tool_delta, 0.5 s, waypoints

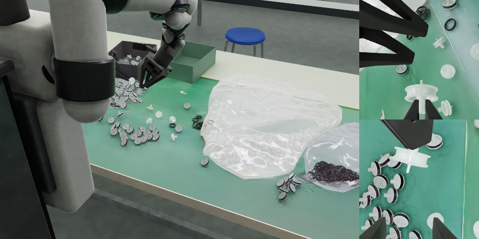R -114 554 1043, -57 81 -14, 37 41 84, 33. L -175 547 1074, 84 51 -20, -54 68 -50, 4. Camera 692, 0 55 83, 100 0 0

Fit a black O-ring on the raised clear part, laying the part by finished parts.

R433514496480479496501 L495511504506514477496
